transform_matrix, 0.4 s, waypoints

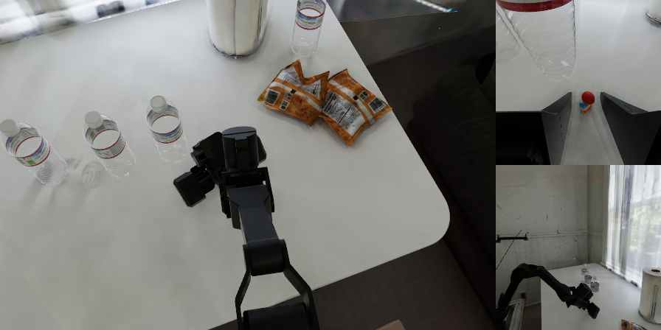R 524 -61 28, 74 18 -64, 24 -97 1, 35. Camera 141 8 815, 39 -16 -91, -36 -93 1
matrix: 0.624 0.244 0.742 0.524 0.162 -0.970 0.182 -0.061 0.764 0.006 -0.645 0.028; gripper: 0.035

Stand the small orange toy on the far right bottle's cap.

matrix: 0.623 0.248 0.742 0.525 0.164 -0.969 0.186 -0.060 0.765 0.005 -0.644 0.026; gripper: 0.018
